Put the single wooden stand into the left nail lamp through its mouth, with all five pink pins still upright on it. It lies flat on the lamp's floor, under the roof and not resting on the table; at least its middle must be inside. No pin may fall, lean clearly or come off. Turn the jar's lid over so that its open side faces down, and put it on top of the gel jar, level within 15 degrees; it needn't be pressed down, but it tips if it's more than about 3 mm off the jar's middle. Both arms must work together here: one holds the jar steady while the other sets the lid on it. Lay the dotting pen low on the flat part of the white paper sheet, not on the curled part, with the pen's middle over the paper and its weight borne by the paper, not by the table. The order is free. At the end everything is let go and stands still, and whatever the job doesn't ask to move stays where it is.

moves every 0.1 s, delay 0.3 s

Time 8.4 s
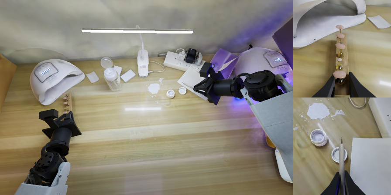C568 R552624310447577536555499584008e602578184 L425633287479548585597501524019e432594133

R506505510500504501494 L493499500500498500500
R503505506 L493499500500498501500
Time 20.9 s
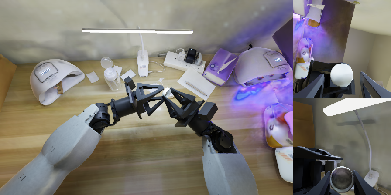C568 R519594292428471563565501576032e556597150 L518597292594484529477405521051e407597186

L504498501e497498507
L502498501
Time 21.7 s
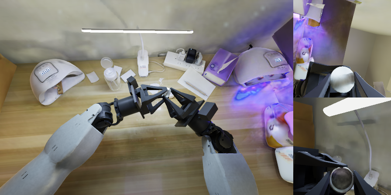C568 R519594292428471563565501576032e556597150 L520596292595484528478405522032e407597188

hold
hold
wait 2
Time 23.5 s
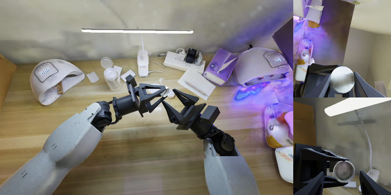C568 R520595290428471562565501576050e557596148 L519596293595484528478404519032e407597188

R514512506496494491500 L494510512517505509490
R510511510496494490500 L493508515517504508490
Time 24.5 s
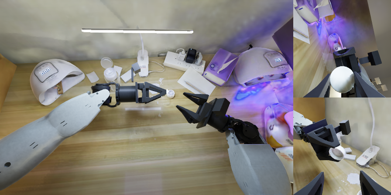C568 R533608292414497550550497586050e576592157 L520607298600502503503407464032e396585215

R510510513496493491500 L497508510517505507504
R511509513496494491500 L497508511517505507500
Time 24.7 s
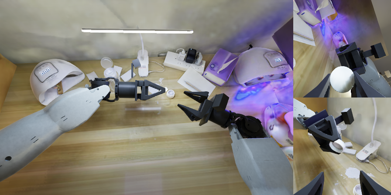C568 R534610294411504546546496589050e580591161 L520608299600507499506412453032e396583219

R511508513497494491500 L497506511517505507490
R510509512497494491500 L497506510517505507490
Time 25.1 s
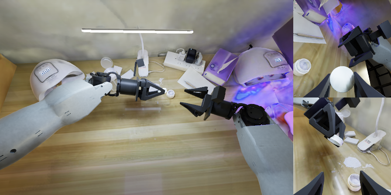C568 R537615297409515538538496592050e585589169 L520612301598517495510424436032e395579225

R511508514497494491505 L498507510517505507490
R511509514497494491500 L498506511517505506490
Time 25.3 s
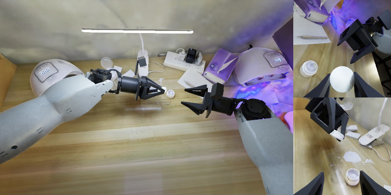C568 R538618299408524533533496594050e588588174 L520614303597524493511435425032e395576229

R510508513496494491500 L498508509516505507504
R507509513497495492500 L498508509516506507500
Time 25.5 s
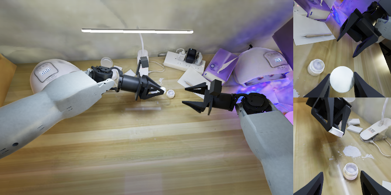C568 R540620300409529529529497596052e590587178 L519616303595530492511443419032e395574231

R503511514497495492500 L499506509517506507490
R497510510498497495500 L499506510517505507490e502495507
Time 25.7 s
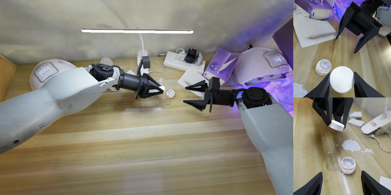C568 R541623303410536522523498597054e592585184 L519618305593536492510456411032e395572234

R493507508 L500506509516505507504e502496505
R494503505 L501503505510503503500
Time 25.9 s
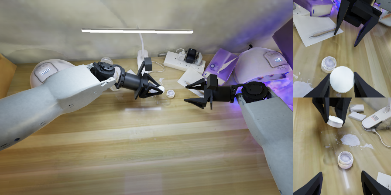C568 R543624304411541519521499598054e593584187 L519620306591541492508464407032e394571236

R494503503 L502505501508503503490
R495504502 L504505502508503503490
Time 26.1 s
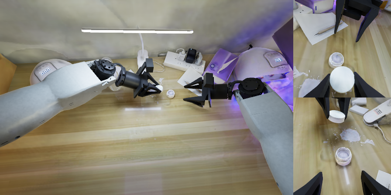C568 R543628306412545516517500598054e593583191 L517622308588547494507476403032e394569237

R495504502 L504505502508503504504
R495503502 L506503502507502502500
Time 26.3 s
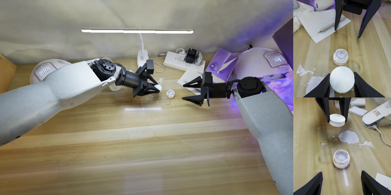C568 R541627307412545516518499598054e592584192 L516624309586551496505484401032e394569238

R495503502 L506503501507502502490
R496502502 L505503500504502501490
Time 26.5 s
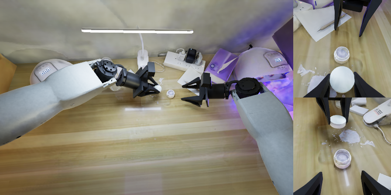C568 R541629307412545516518500598054e591584192 L517626310584554497503490401032e395568238

R497501503 L504503500503502501504
R497501503 L505501501503501501500
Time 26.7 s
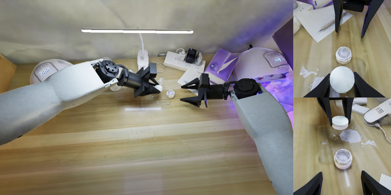C568 R540630307412545516518500598054e591584192 L517626310583555499502494400032e395568239

R498500503 L503500501502501501490
R498500502 L503499500
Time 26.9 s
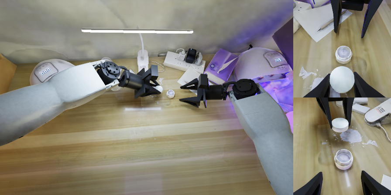C568 R539630307412545516518500598054e590585192 L518627310583556500501498400032e395568239

R498499502 L502499500501500500504
R498499502
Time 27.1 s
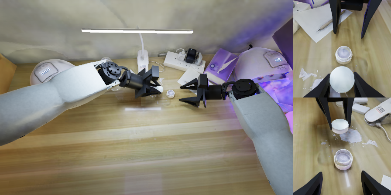C568 R539631307412545516518500598054e590585192 L518628310582557500500500400032e396568240

R499499502 L501499500500500500490
R498499502
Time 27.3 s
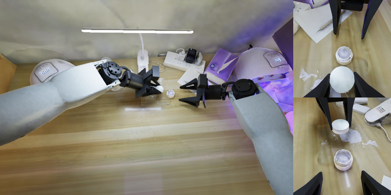C568 R539631307412545516518500598054e590585192 L519628310582557500500500400032e396567240

R499499501 L501500500500500500504
hold
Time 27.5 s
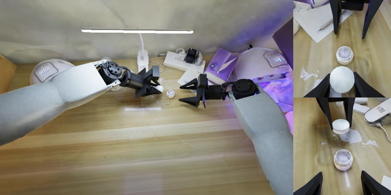C568 R539631307412545516518500598054e590585192 L519628310582557500500500400032e396567240

L501500500500500500490
hold
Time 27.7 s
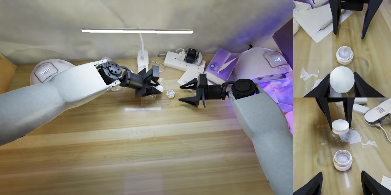C568 R539631307412545516518500598054e590585192 L519628310582557500500500400032e396567240

L500500500500500500504
hold
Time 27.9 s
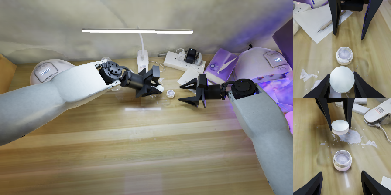C568 R539631307412545516518500598054e590585192 L519628310582557500500500400032e396567240

R494507502 L506501499500500500490
R488513504 L511502499
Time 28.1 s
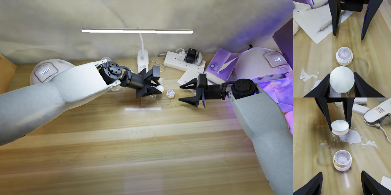C568 R539631307412545516518500598054e590585192 L519628310582557500500500400032e396567240

R483514504500499500494 L518502498500501499504
R484510503501499500494 L519502498
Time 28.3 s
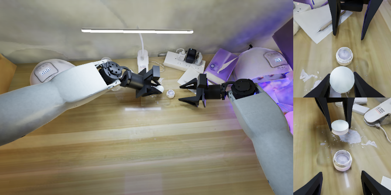C568 R538631308412545516518500598054e589585193 L519628310582557500500500400032e397568240

R492504503 L513501498500500500490
R496502502 L510501499
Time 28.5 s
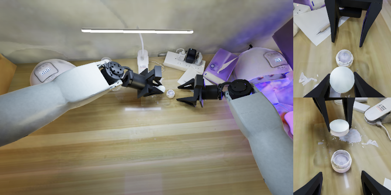C568 R537633308413546516518500598054e588585193 L521628310582557500500500400032e397568240

R498502502 L508502500500500500504
R498502502 L508503500
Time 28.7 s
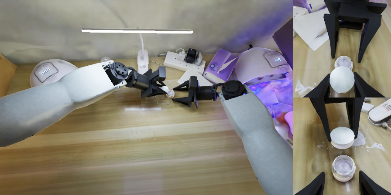C568 R532636308412545515517499599048e586586194 L525628310582557499499500400032e401568241

R498500501 L507501499500500500490
L507501499
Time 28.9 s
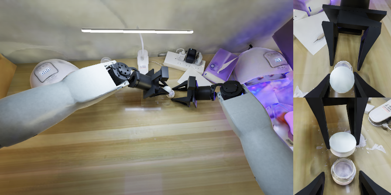C568 R532636309412545516517499599048e585587195 L527628310583556500499500400032e402569241

L506502500500500500504
L505502499
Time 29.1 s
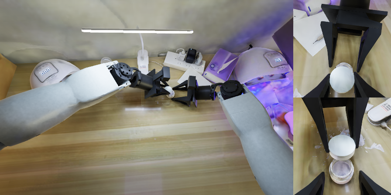C568 R532636309412546516517499598048e585587195 L528629310583556499499500400032e403569241

R500501500499500500480 L505503499500500500490
R500501500499500500480 L504503499
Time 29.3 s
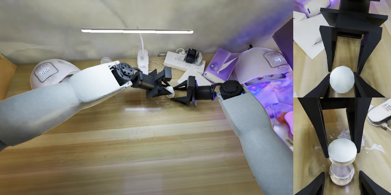C568 R532636309412546516517499598048e585587195 L529629310583556500499500400032e404569242

R500500500500500501490 L502502500500500500504
hold
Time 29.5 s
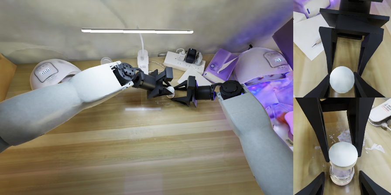C568 R532636309412546516517499598043e585587195 L530629310583556499499500400032e405569242

L500502500500500500490
hold
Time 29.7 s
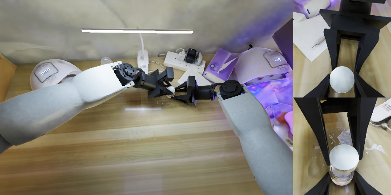C568 R532636309412546516517499599033e585587195 L531629310583556500499500400032e406569242

R500500500500500500506 L500501500500500500504
hold
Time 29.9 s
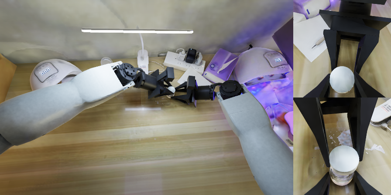C568 R531636309412545516517499598033e585587195 L531629310583556500499500400032e406569242

L500500500501500500490
L501502498
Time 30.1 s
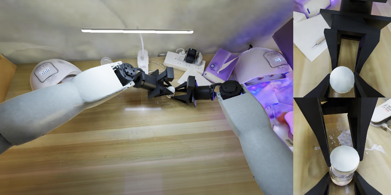C568 R531636309412545516517499598033e585587195 L531629310583556500500500400032e406569242

L502504497500500500504
L501506497
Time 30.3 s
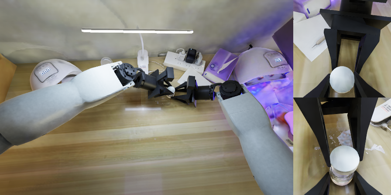C568 R531636309412545516517499598033e585587195 L531629310583556500500500400032e406569242

L501507497500500500490
L500505499
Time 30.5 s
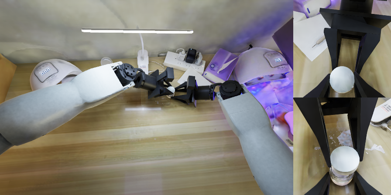C568 R531636309412545516517499598033e585587195 L531630310582557500500501400032e406569242

L500503500500500500504
L500502500
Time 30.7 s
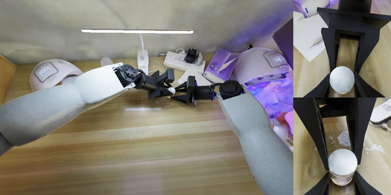C568 R531636309412545516517499598033e585587195 L532631309583556500499501400032e407570242

L500502500500500500490
L500503500
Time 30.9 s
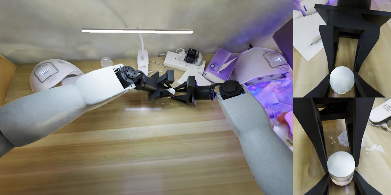C568 R531636309412545516517499598033e585587195 L531632309582557500499501400032e407570241

L500504500500500500504
L500503499
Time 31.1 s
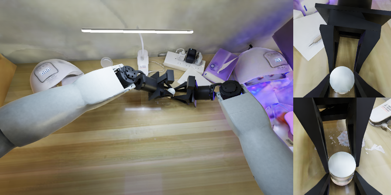C568 R531636309412545516517499598033e585587195 L532632309583556500499501400032e407570241

L500502499500500500490
hold
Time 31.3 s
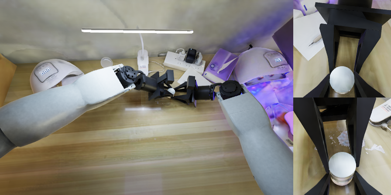C568 R531636309412545516517499598033e585587195 L532632309583556500499501400032e407570241

L500500499500500500504
L500500500500500500514
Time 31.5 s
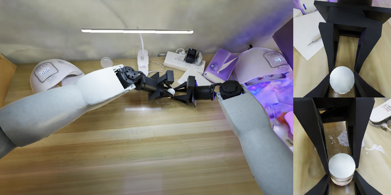C568 R531636309412545516517499598033e585587195 L532633309583556500499501400032e408570241

L500501500500500500514
L500501499500500500511
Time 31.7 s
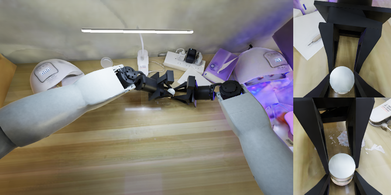C568 R531636309412545516517499598033e585587195 L532633309583556500499501400032e408570241

hold
hold
